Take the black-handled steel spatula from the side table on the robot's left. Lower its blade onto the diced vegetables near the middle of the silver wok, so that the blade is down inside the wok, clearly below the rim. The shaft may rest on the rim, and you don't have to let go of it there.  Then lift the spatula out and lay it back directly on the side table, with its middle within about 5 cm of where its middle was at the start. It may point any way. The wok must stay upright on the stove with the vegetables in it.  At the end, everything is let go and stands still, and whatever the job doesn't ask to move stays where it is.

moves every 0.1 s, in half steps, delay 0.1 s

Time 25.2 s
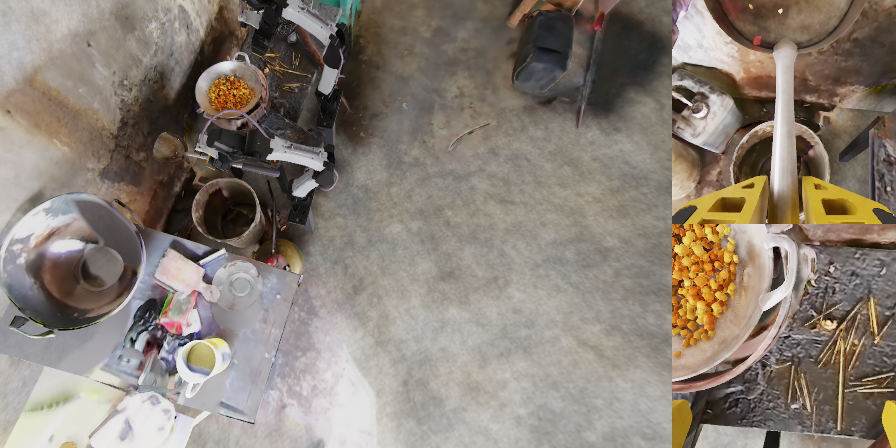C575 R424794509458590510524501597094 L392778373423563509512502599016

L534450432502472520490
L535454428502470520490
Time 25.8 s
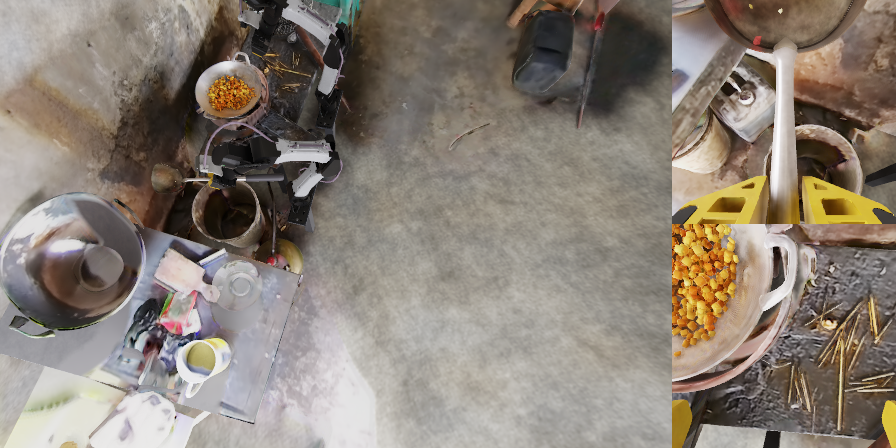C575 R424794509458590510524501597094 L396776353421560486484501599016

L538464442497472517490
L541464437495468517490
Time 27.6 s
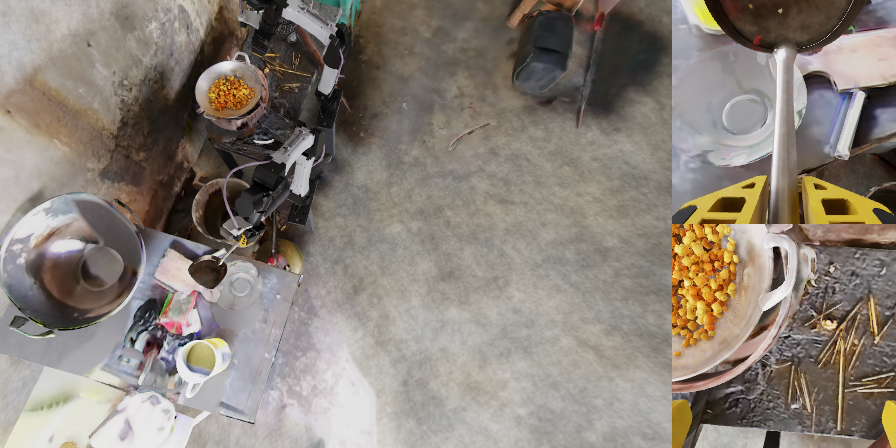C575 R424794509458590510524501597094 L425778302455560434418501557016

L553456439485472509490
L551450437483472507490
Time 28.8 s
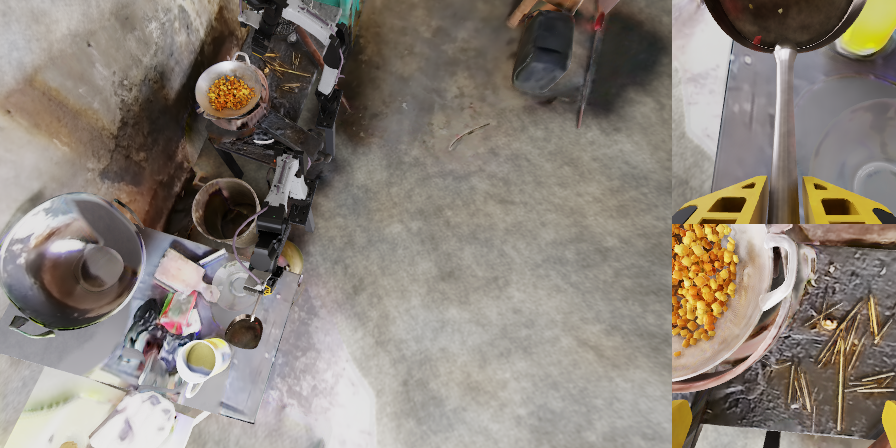C575 R424794509458590510524501597094 L442784265479564426404501529016

L521458429487488505490
L517462428487490505490
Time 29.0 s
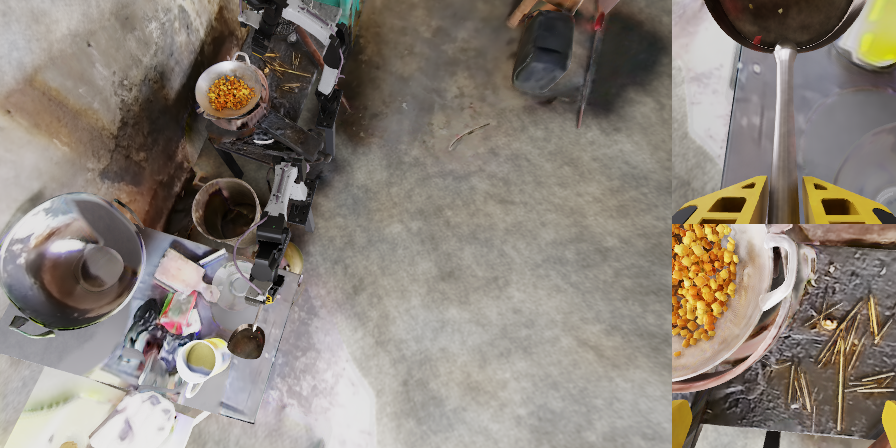C575 R424794509458590510524501597094 L443785258480565427404501527016

L515462428486490503490
L507470429488492502490
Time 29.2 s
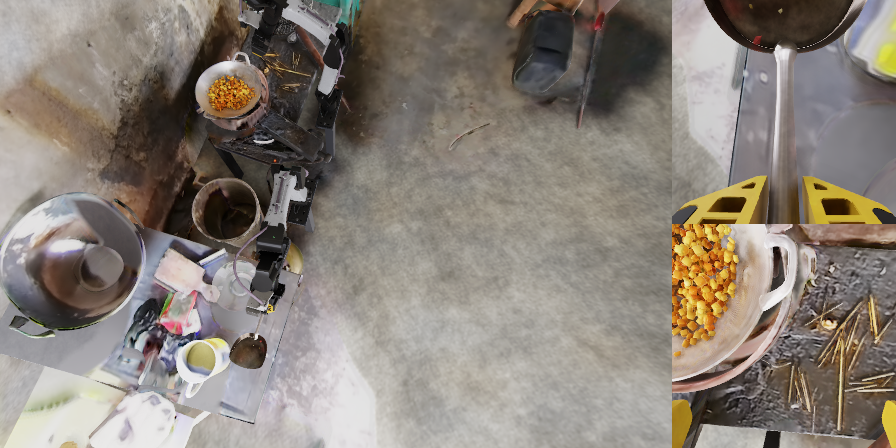C575 R424794509458590510524501597094 L444788251481566427403501526016

L501474431490494502490
L498478435490494502490
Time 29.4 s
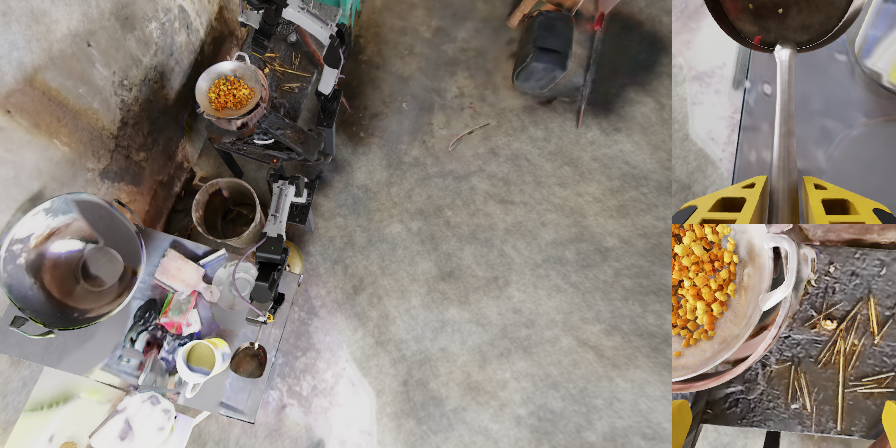C575 R424794509458590510524501597094 L443790245482567428403501526016

L493486442492496501490
L486494448494496501490
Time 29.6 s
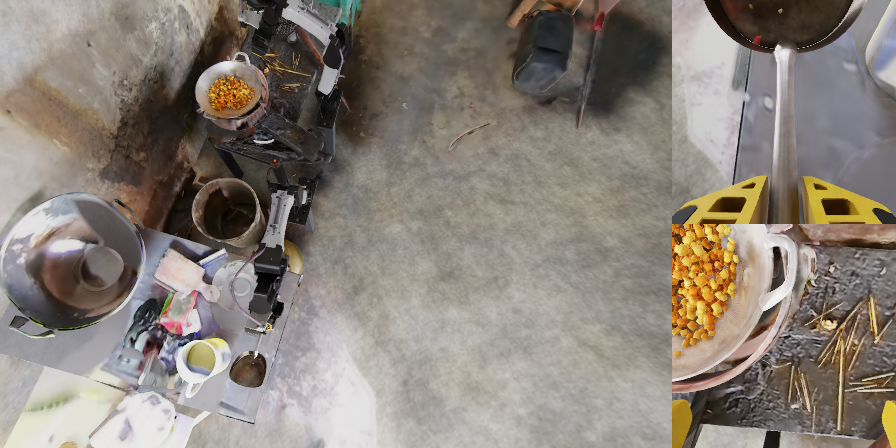C575 R424794509458590510524501597094 L442794239482568429403501525016

L482494450494498501490
L481500455494498501490
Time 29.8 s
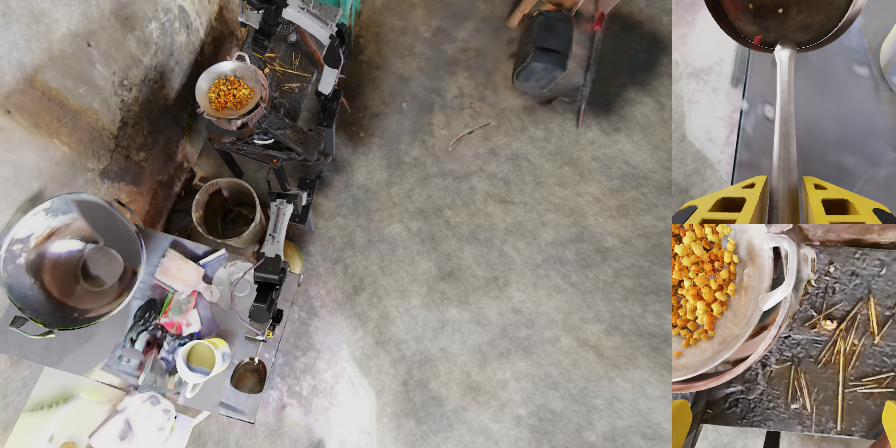C575 R424794509458590510524501597094 L442799234483570431403501525016

L472502459494498501490
L469500465492500501490
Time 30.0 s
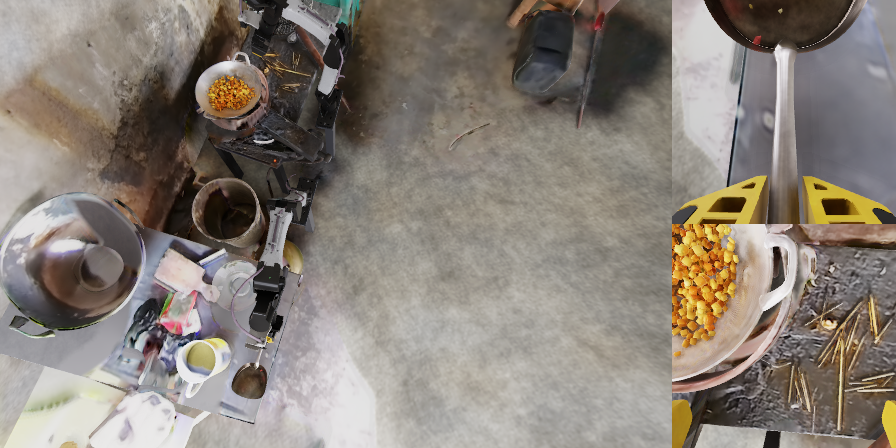C575 R424794509458590510524501597094 L441804231483573433403501525016

L475480474491500504490
L480472479489498504490
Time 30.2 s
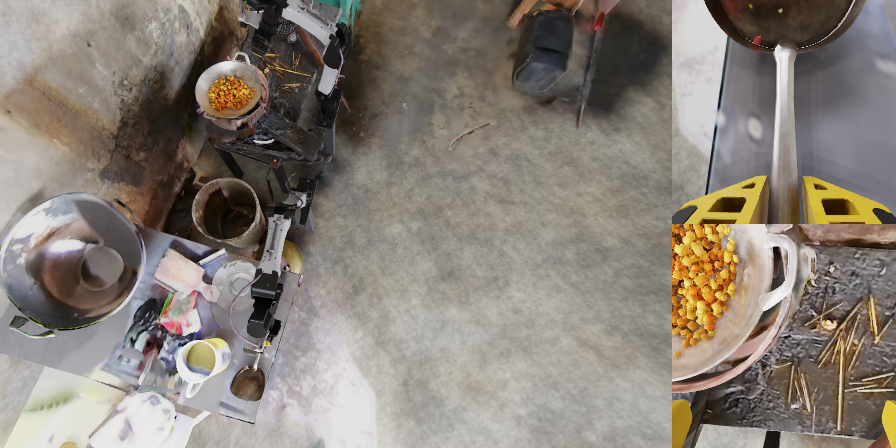C575 R424794509458590510524501597094 L438810229483575436404501527016

L484464481487498505490
L483466483487498505490
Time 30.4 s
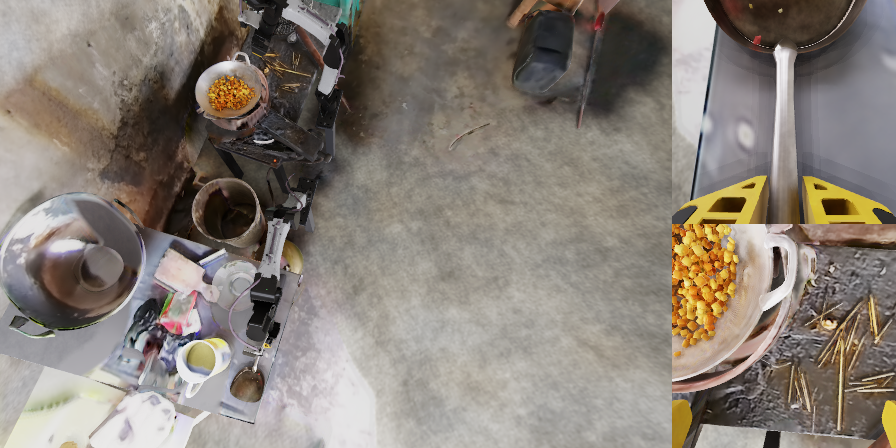C575 R424794509458590510524501597094 L438811227483575436404501527016

L480472481488498502490
L481476485490498502490
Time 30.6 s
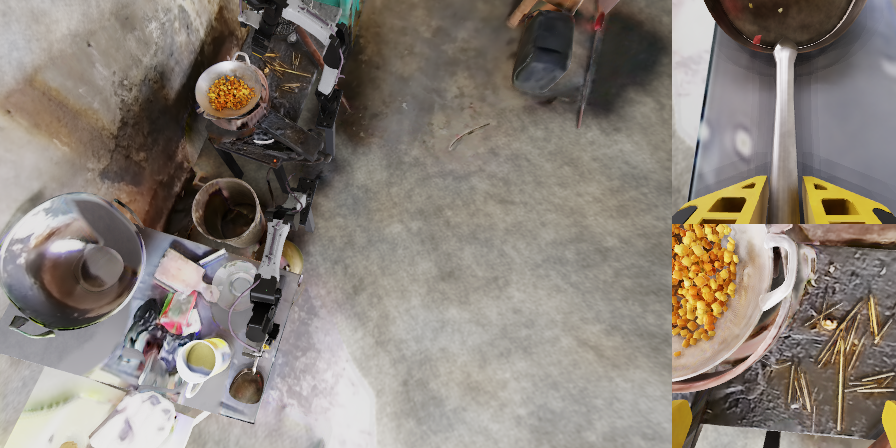C575 R424794509458590510524501597094 L437811226483574435404501527016

L483480487491498504490
L484484489493498503490
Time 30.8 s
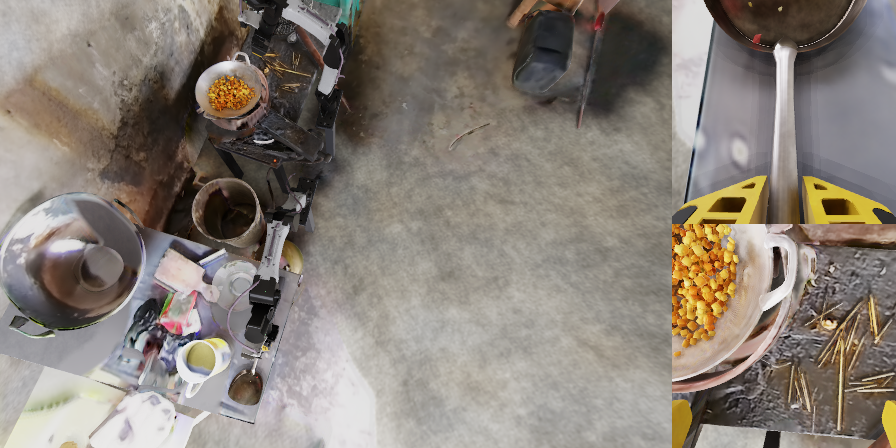C575 R424794509458590510524501597094 L437812225483574435404502527016

L484488489494498503490
L484492491
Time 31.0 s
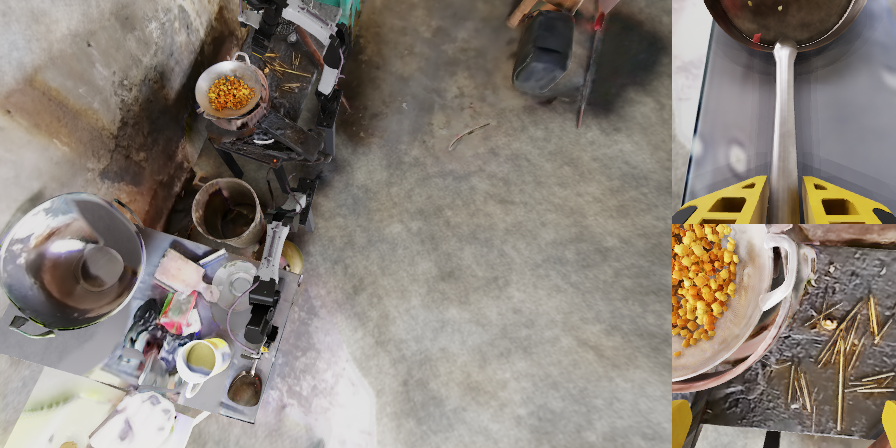C575 R424794509458590510524501597094 L437812224483573434404502527016

L482494491
L484494493
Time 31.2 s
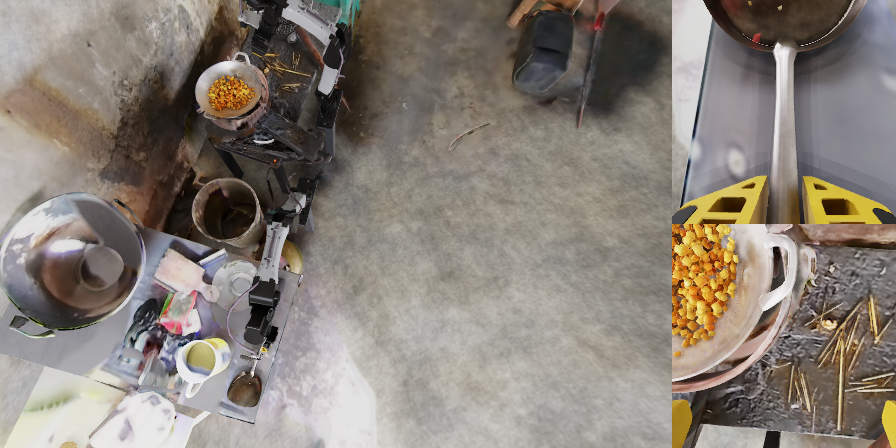C575 R424794509458590510524501597094 L436812224483573434404502527016

L485494495
L487494496
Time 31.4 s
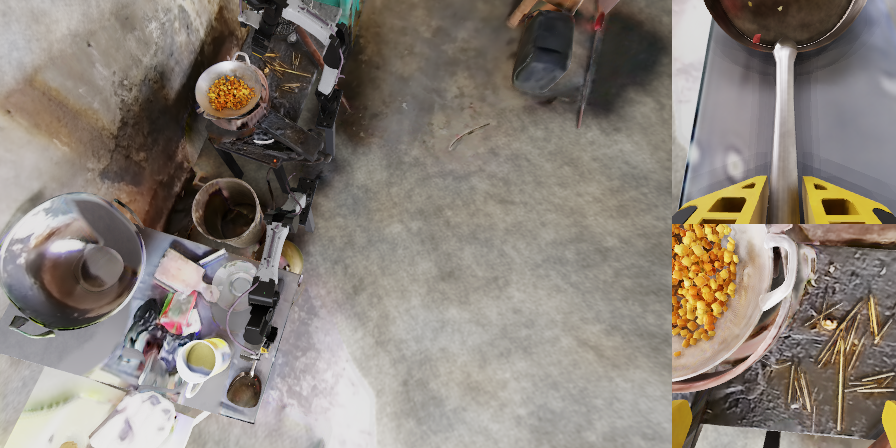C575 R424794509458590510524501597094 L436812224483573434404502527016

L487494496
L487494496
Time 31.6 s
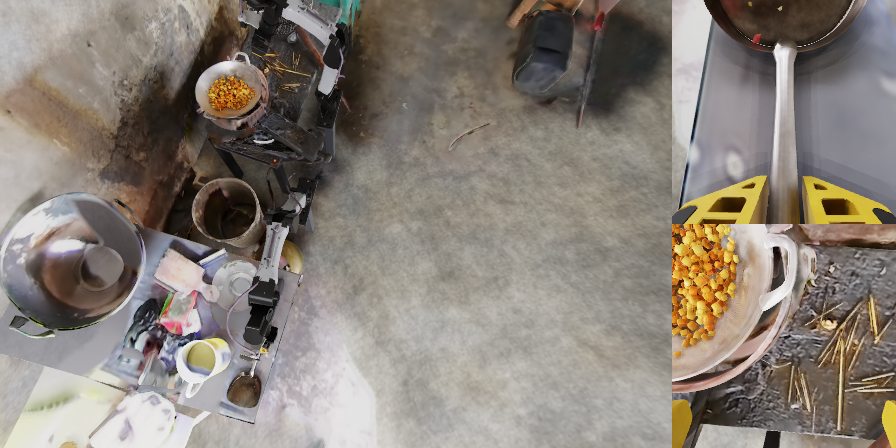C575 R424794509458590510524501597094 L436812224483573433404502527016

L487494498
L492494500
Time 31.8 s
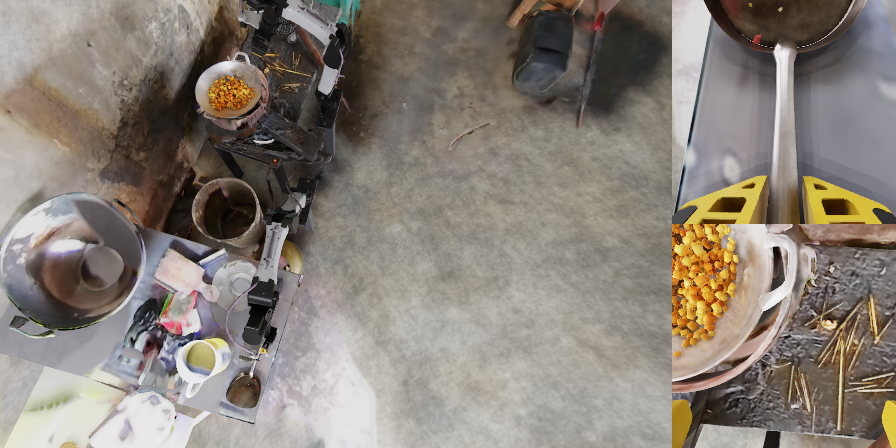C575 R424794509458590510524501597094 L435812223483572433403502526016

L494496499
L498496500
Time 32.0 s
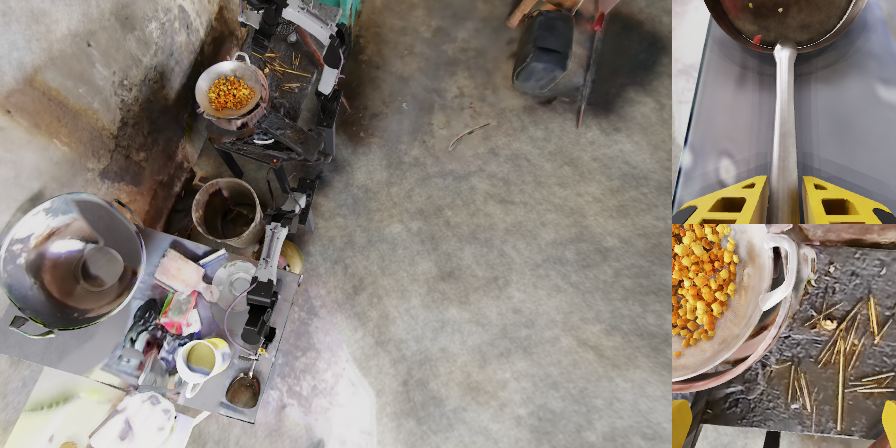C575 R424794509458590510524501597094 L435812223484572433403502525016

L498494500
L498496500
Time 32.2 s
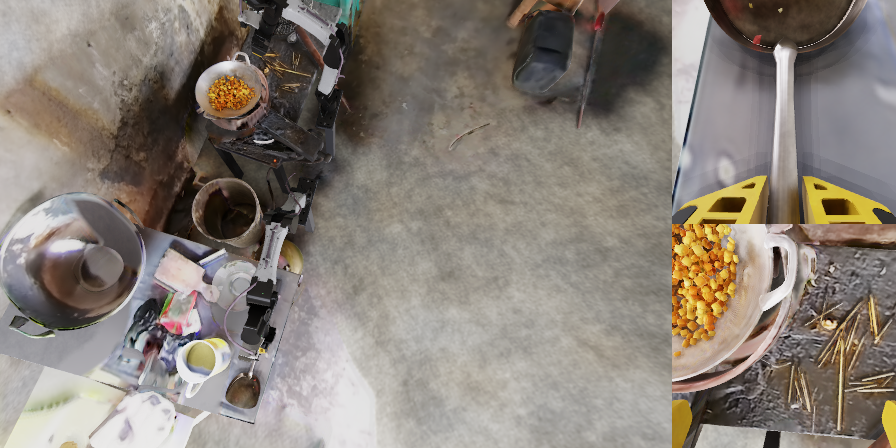C575 R424794509458590510524501597094 L435812223484572433403502525016

L498496500
L500496500
L500496500
L500496500
L500496500
L500496500
L500496500
L500496500500500500519
L500496500500500500519
L500496500500502500515
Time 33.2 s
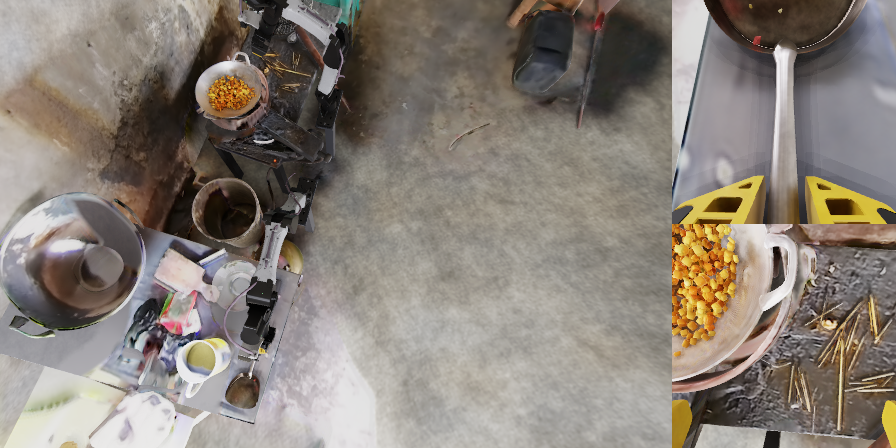C575 R424794509458590510524501597094 L434812223483572433403502526033

L502498502
L504496501
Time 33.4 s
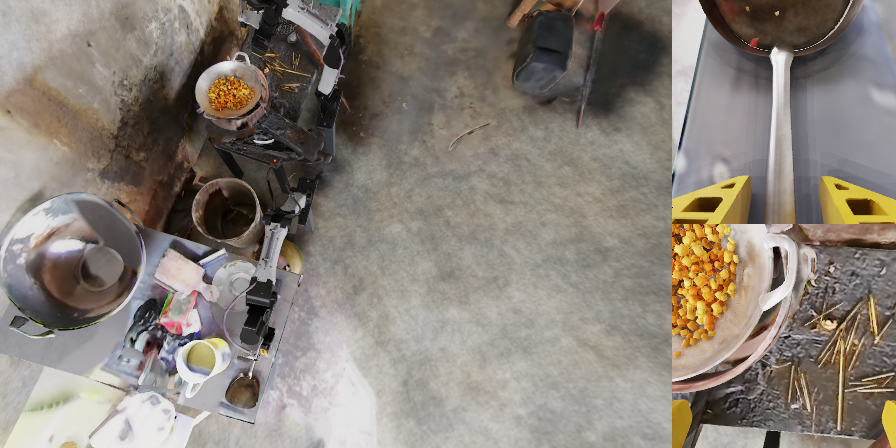C575 R424794509458590510524501597094 L434812223483572433403502526033

L504496501
L510468520498500500500
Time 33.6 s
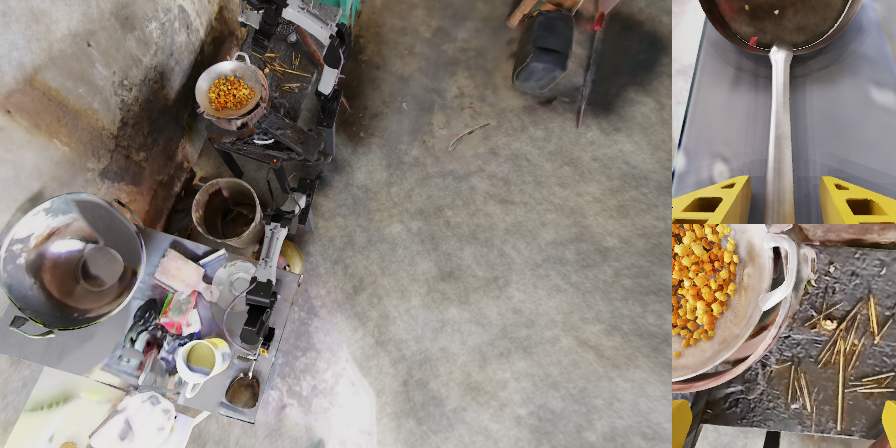C575 R424794509458590510524501597094 L434812223483572433403501526033

L516442540496500501500
L521412557494500501500
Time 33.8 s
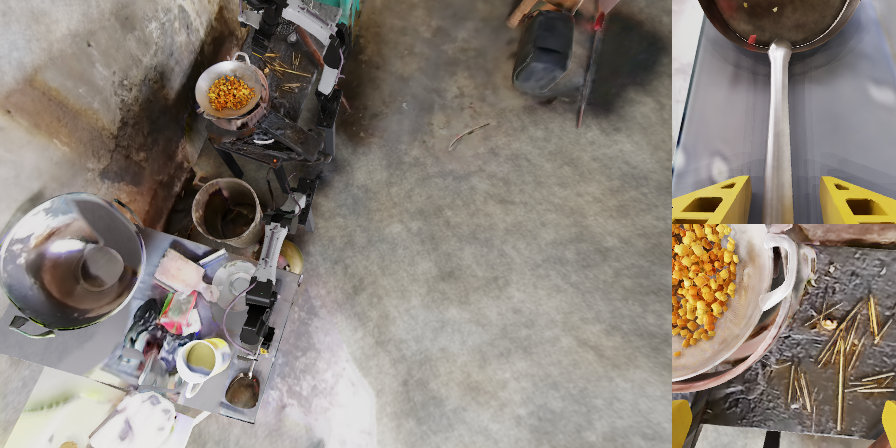C575 R424794509458590510524501597094 L434812224483573434403501526033

L526386570490500502500
L524366573484500503500
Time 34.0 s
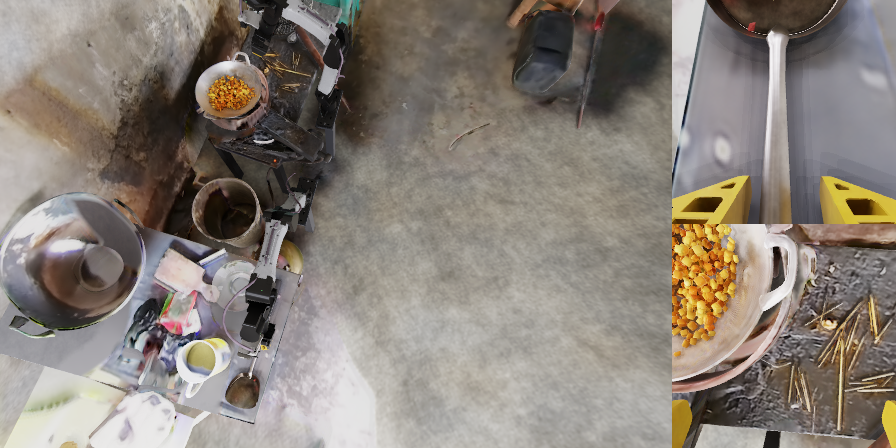C575 R424794509458590510524501597094 L435806229483574435404501526033

L524370573482500503500
L520410553488500502500
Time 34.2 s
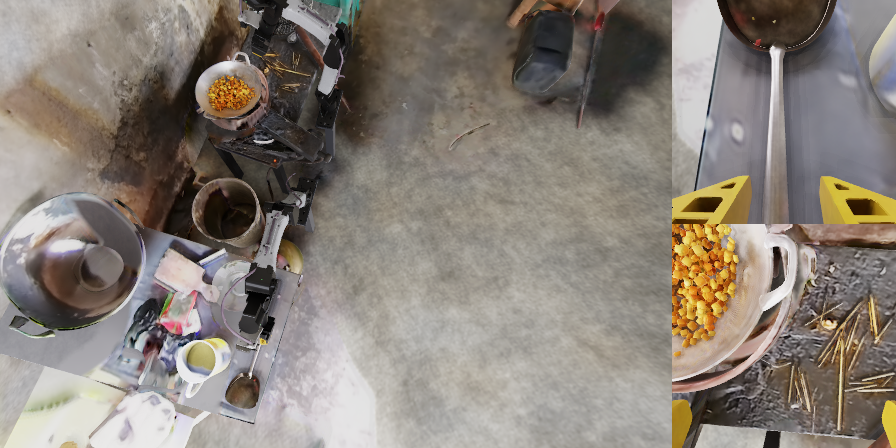C575 R424794509458590510524501597094 L435796234482571432404501527033

L517450533494500501500
L514480518
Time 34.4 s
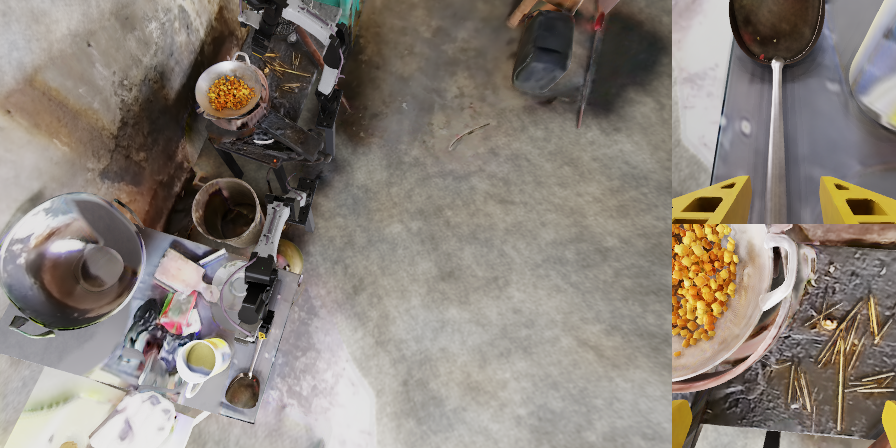C575 R424794509458590510524501597094 L436792237481569430404501527033

L514484512
L514482510
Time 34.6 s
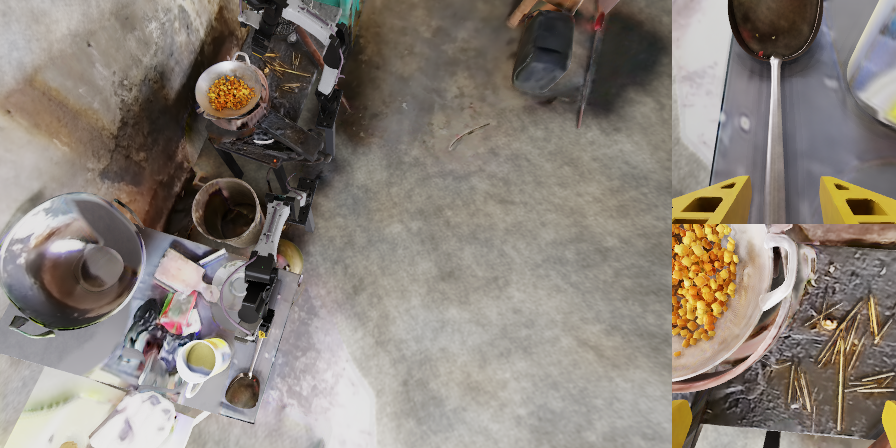C575 R424794509458590510524501597094 L436792237481570431404500527033

L514482510
L512482508
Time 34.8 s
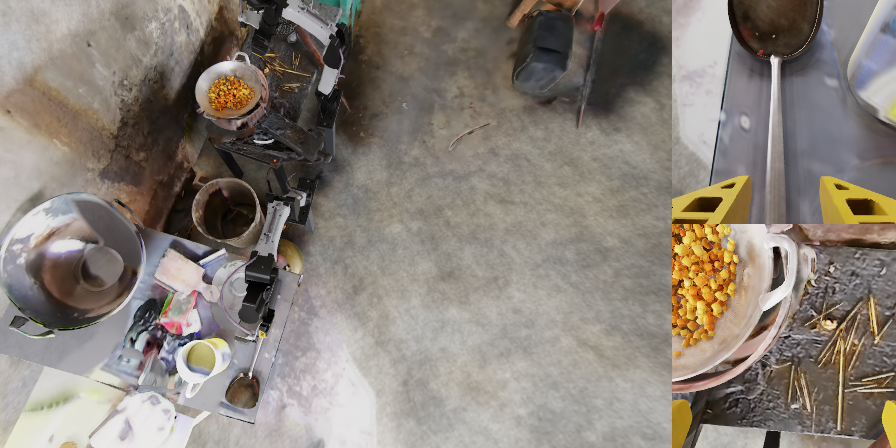C575 R424794509458590510524501597094 L436792237481570431404501527033

L510482508
L506484509
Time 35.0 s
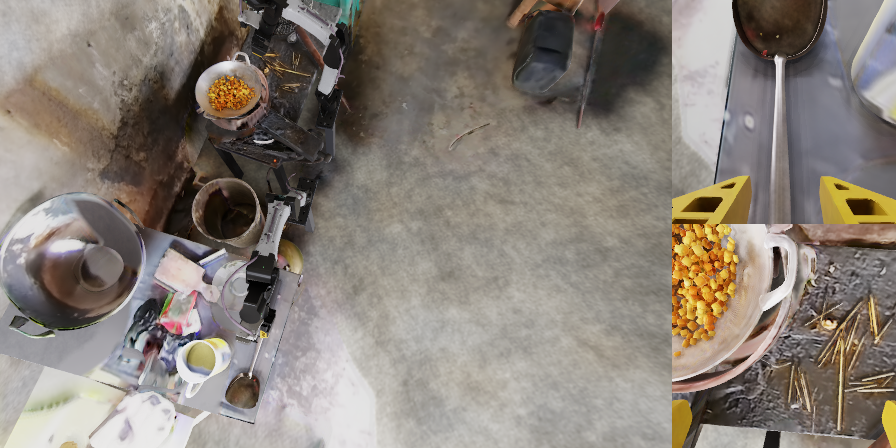C575 R424794509458590510524501597094 L437791237481569430404501527033

L503490507
L501498504
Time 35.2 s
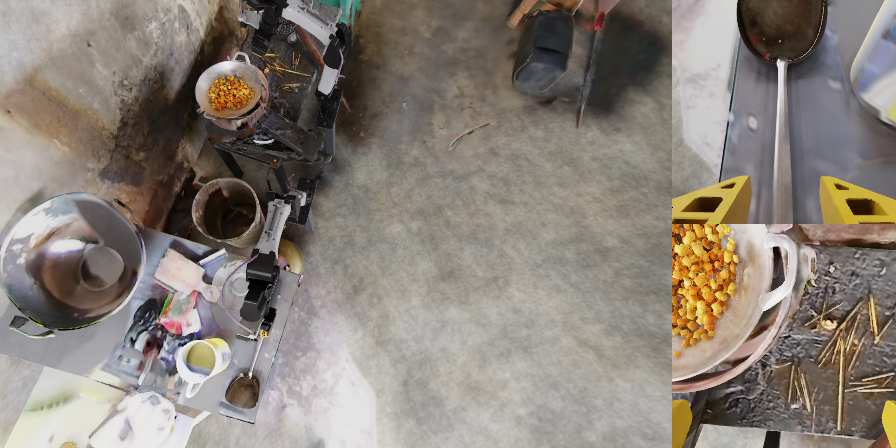C575 R424794509458590510524501597094 L437789238481568429404501527033

L500508500
L500510498
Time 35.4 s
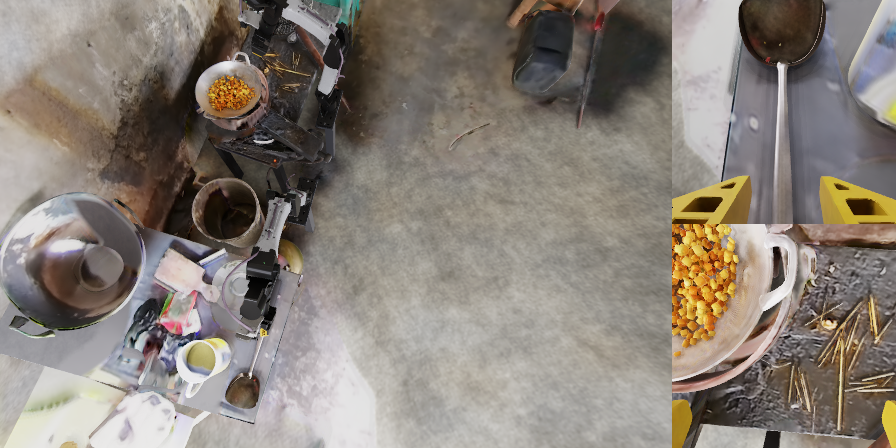C575 R424794509458590510524501597094 L437789238481568429404501527033

L500510498
L500506498
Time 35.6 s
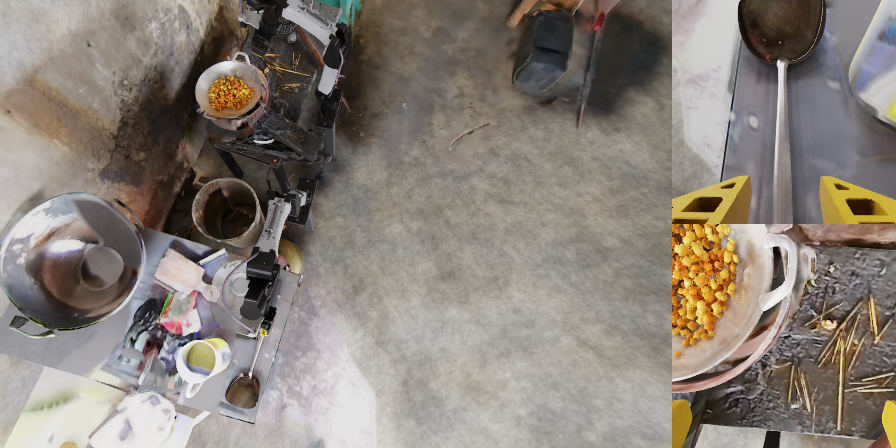C575 R424794509458590510524501597094 L438789238481568429404501527033

L500506498
L500504498
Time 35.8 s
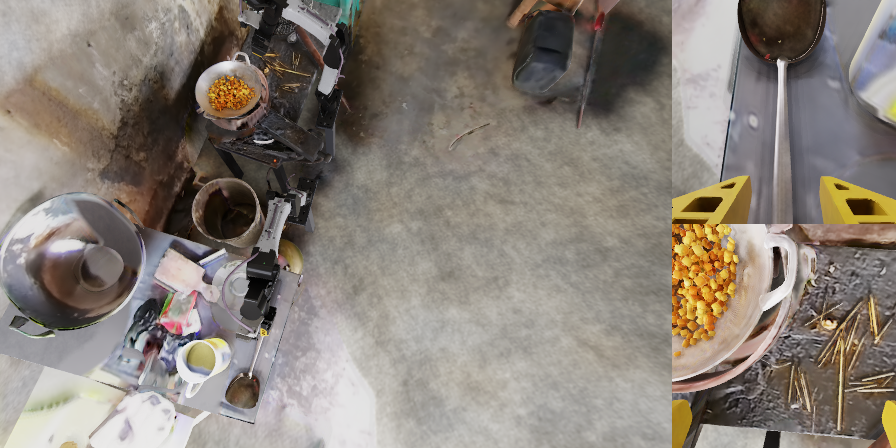C575 R424794509458590510524501597094 L438789238481568430404501527033

L500504498
L500504498
